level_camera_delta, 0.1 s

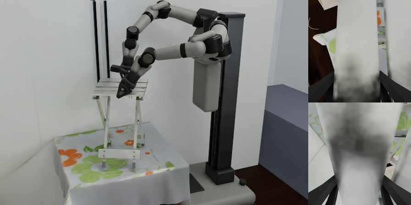R -148 526 1776, -14 99 5, -6 5 -100, 55. L -162 534 1581, -60 80 7, 7 -3 100, 55. Camera 919, 0 34 94, 100 0 0

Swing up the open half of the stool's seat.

R499503501499500501459 L499500500500499501459
